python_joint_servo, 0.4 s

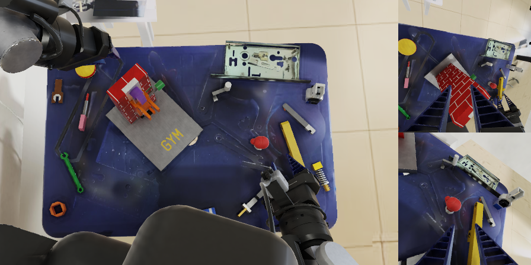R joints 3 -49 47 -118 26 29 -60, 321 -137 77, 73 40 -56, 65 -65 39, 36. L joints -51 90 -53 -110 97 51 30, 399 260 237, 30 -32 -90, 40 -81 42, 34. Camera 138 -1 1166, 18 5 -98, 28 -96 0
right.servo_j([0.052, -0.850, 0.820, -2.057, 0.453, 0.511, -1.047])
right.gripper.move(0.036)
left.servo_j([-0.887, 1.570, -0.917, -1.912, 1.692, 0.884, 0.529])
left.gripper.move(0.034)

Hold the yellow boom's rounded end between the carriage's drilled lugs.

right.servo_j([0.000, -1.002, 0.794, -2.029, 0.166, 0.404, -0.905])
left.gripper.move(0.035)
